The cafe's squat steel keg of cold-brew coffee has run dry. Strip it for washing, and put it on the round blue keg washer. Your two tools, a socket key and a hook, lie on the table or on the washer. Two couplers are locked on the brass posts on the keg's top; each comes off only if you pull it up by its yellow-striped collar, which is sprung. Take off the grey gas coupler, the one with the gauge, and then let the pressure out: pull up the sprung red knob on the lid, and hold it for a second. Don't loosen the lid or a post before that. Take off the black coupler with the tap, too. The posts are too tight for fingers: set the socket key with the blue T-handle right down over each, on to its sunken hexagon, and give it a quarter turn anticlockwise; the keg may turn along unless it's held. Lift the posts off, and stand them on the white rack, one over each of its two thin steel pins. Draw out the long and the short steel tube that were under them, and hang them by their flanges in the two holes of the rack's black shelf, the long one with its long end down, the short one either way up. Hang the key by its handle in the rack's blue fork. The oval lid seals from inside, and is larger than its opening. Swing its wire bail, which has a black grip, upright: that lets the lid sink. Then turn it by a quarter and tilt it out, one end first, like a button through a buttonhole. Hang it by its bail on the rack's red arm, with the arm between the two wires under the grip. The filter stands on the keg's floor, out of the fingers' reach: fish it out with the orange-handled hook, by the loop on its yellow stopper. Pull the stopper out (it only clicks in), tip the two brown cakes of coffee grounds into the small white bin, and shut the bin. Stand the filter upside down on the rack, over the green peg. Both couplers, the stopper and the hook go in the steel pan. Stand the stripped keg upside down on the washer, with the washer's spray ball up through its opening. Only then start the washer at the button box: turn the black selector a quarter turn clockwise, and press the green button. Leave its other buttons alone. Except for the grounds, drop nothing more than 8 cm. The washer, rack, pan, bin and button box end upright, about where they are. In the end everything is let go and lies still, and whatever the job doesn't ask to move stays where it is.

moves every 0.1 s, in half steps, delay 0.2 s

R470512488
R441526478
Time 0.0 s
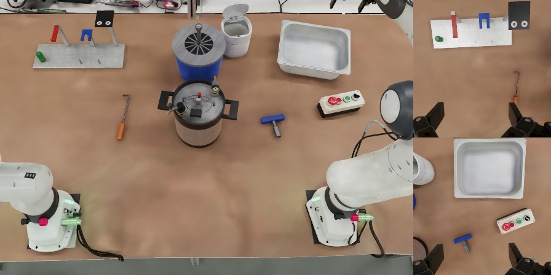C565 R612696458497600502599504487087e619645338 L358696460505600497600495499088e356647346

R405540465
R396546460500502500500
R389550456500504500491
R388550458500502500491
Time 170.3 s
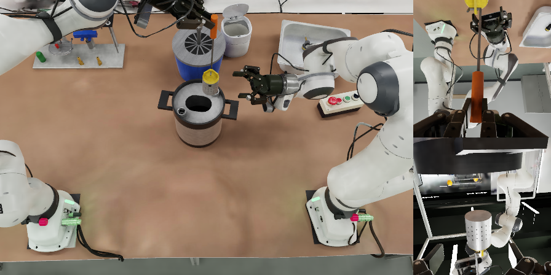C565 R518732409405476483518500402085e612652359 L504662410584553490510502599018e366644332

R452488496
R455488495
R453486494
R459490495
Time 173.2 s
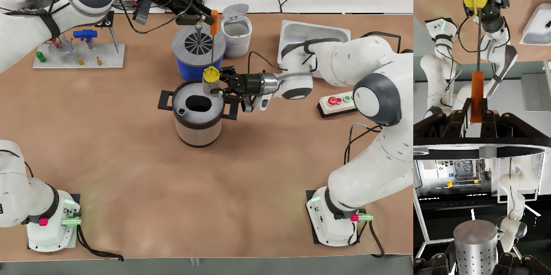C565 R501728406404476484517500401054e608651355 L504658409585552490510502599018e366644332

L499466502
L499464502
L499466502
L501484503
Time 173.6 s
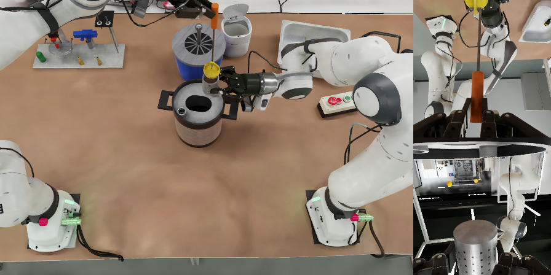C565 R501727407404476483517500401054e607651355 L504650409585552490510502599018e367644332

hold
L501508503
L499504502
hold
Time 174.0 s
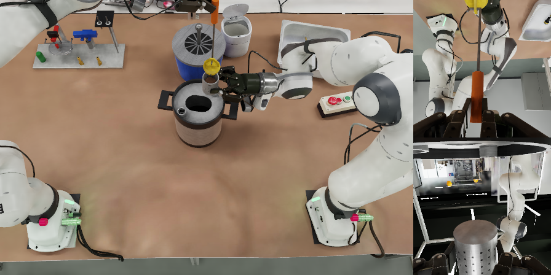C565 R501727407404476483517500401054e608651355 L504648410584553490510502599018e368645333

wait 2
R511500534505510498490
R521502565512518495490
R536504600519528490490
R539502611525532489490
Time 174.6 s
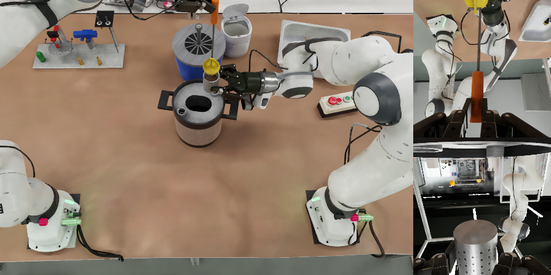C565 R504728414403478489510504401054e608651356 L504649410584553490510502599018e368645333

R542500622525534489490 L489526499500502500490
R541502619524534490490 L480552495498504499490
R541502624524536490490 L472568493
R539502623525536489490 L473564494498502495490
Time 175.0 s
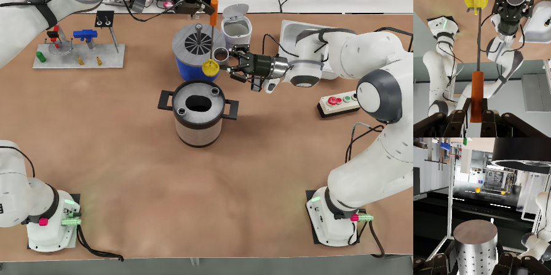C565 R513728439402485511486523404054e610651357 L502654409584553488512503599018e366644332

R539502623523534488490 L474562493
R541504624522534489490 L476566494501502498490
R541510624524534490490 L473564494
R541514624526536490490 L473562494
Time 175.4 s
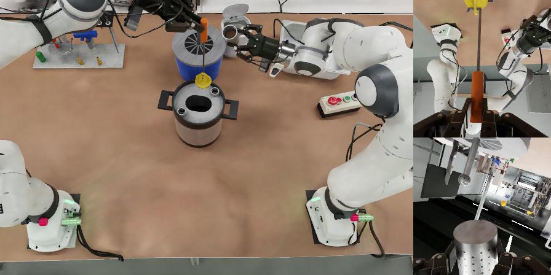C565 R522728466407489534465541416054e611653362 L496668408584552487513503599018e359644330

R539526623525534489490 L473564494501502498490
R539538618522534489490 L473564494
R536552612521532491490 L479550497503500499490
R532560603521530491490 L483538497
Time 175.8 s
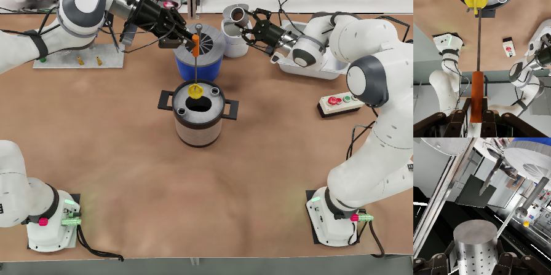C565 R532733492417488555449558436054e610660372 L490682407584553486515503599018e355643328

R526554585518524492490 L493516496
R524546573515520494490
R516530553509514496490 L503496502
R512524541506510497490 L502496501
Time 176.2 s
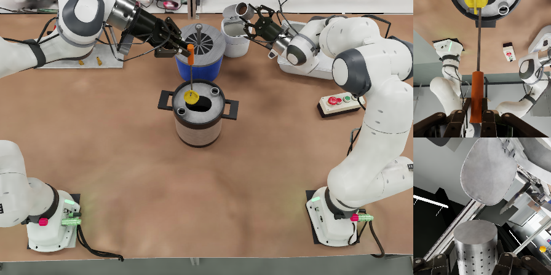C565 R539746512429483568442569456054e608671385 L488687406584553487515502599018e353643327

R503510520504506497490
R501502507
R497498498
hold
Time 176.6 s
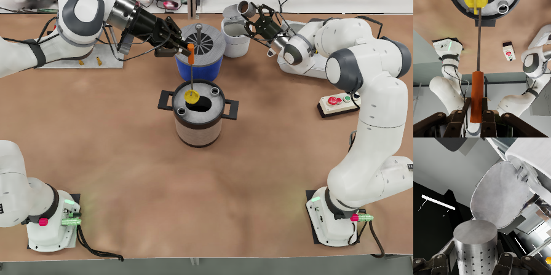C565 R540749516431482571441570460054e607675388 L488686406584552487514502599018e353643327

hold
hold
hold
hold
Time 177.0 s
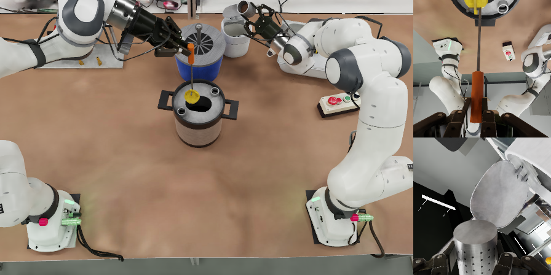C565 R540749516432483571441570460054e607675388 L488686406584552487514502599018e353643327

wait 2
R501504503512498484490
R502510505522498469490
R504514509526498462490
R501518510528500458490
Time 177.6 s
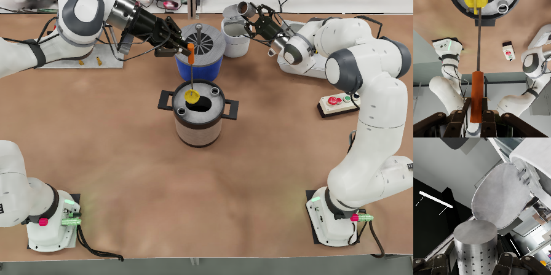C565 R540750516429486569453583469054e606675388 L488686406584552487514502599018e353643327

R500520509529500457490
R500516512529498457490
R501518510529498457490
R501520507529498457490
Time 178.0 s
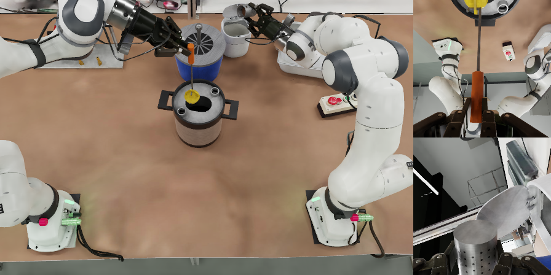C565 R541753518426494567479597486054e604675388 L488686406584552487514502599018e353643327

R496520503531500458490
R496516503531500458490
R496514503529500457490
R497514501529500457490
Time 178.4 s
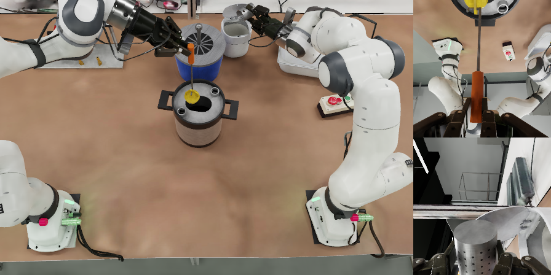C565 R541756519425503566512599510054e601675387 L488686406584552487514502599018e353643327

R494512499529500457490
R494514499529500457490
R493512501529500457490
R492512502529500457490
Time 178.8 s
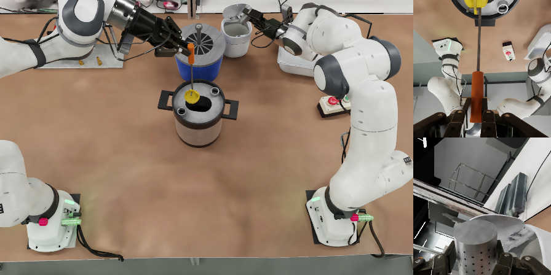C565 R540759519427512568543585531054e597674385 L488686406584552487514502599018e353643327

R492512502529500457490
R489512503531502458490
R489508503529502461490
R490508501525502464490
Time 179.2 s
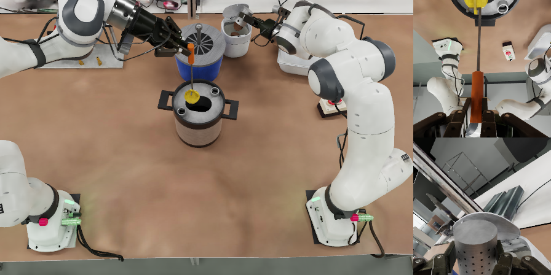C565 R539761519433520571567557548054e593674382 L488686406584552487514502599018e353643327

R492508502524500465490
R491506504523500467490
R491508504517500473490
R494506503513502480490
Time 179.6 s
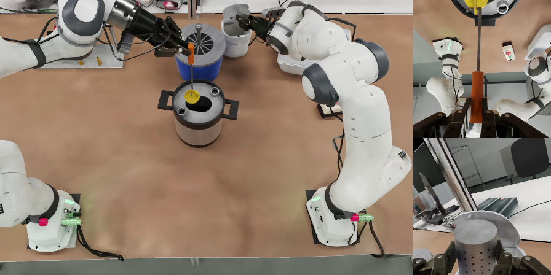C565 R536762519438523575578528556054e588674380 L488686406584552487514502599018e353643327

R498502503508502491490
R501504503
R503504502
hold
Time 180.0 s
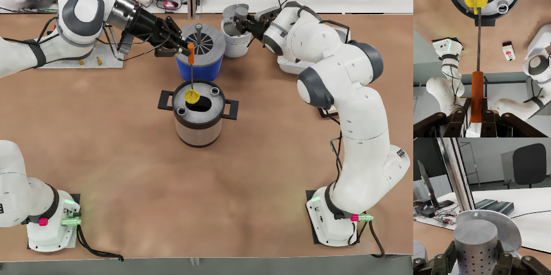C565 R536762519441524577581518556054e586674379 L488686406584552487514502599018e353643327

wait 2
R506476494
R510450487
R513432477
R511436472
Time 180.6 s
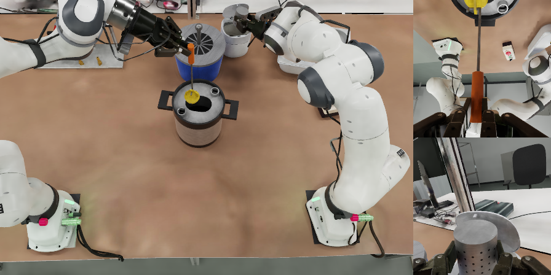C565 R537755518441523577581517556054e588671376 L488686406584552487514502599018e353643327

R497442452499492497490
R488440436502486497490
R478430412502482497490
R471426401504482497490
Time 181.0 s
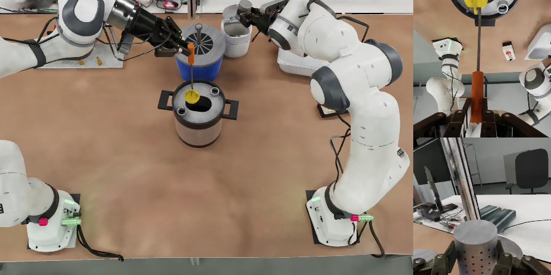C565 R536744510438523575578516560054e593662368 L488686406584552487514502599018e353643327

R455438392505476496490
R447454390506474494490
R429482398504470493490
R416496405506470494490
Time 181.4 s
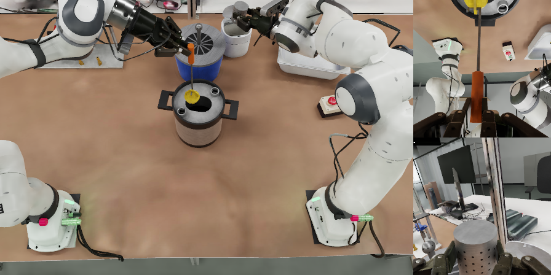C565 R527730488427523564567511573054e600652356 L488686406584552487514502599018e353643327

R401522427506470494490
R398540441507470495490
R406568468505474496490
R416586487505480496490
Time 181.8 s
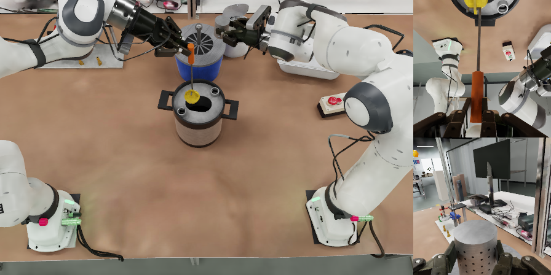C565 R507733471415523547550504587054e599652353 L488686406584552487514502599018e353643327

R430582498505486496490
R437568497503488499490
R457548499503492499490
R472544501503494499490
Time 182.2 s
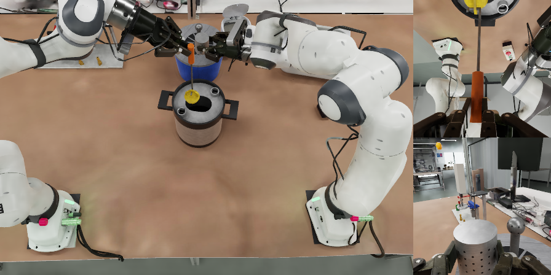C565 R491750468410525537538501592054e589659361 L488686406584552487514502599018e353643327

R490538501
R496534500
R501526503
R499518502
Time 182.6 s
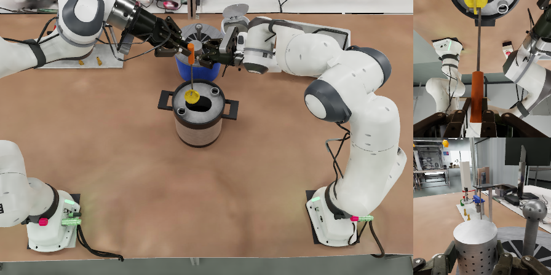C565 R488759468410525535536500593054e584664365 L488686406584552487514502599018e353643327

R499508502
R499508502
R500508500498500499528
R500508500498500499528
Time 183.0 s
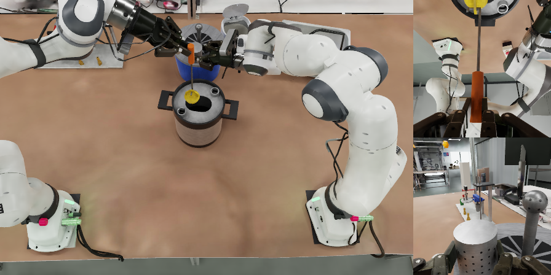C565 R488761468409524535536500593054e583665366 L488686406584552487514502599018e353643327

R500508500498500499528
R500504500500500500521
R499498502500500500511
hold
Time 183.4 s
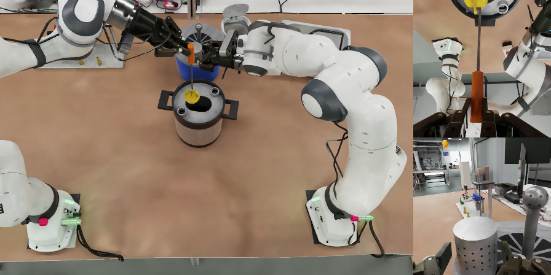C565 R487762468409524535536500593079e583666366 L488686406584552487514502599018e353643327

hold
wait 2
R525488489
R550476480
R568462469
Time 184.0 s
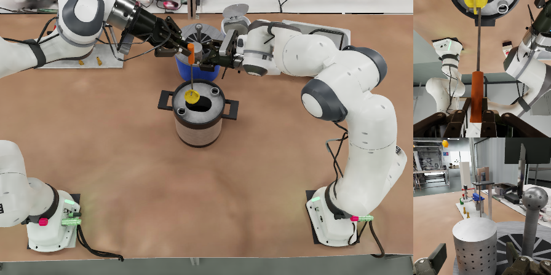C565 R488761468409525535536500593081e585664365 L488686406584552487514502599018e353643327

R564460463
R549456440502496501500
R543446423501494503500
R538432407501494503500
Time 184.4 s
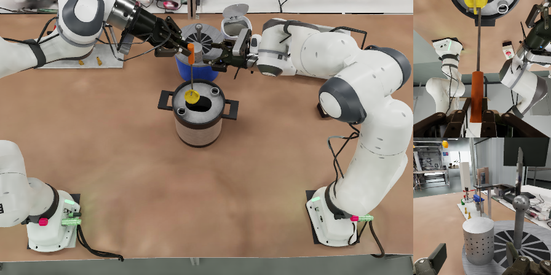C565 R501753460409524534535500594081e595656357 L488686406584552487514502599018e353643327

R538430400501492503500
R528426397501492503486
R526424400500492504486
R517418404500492504471
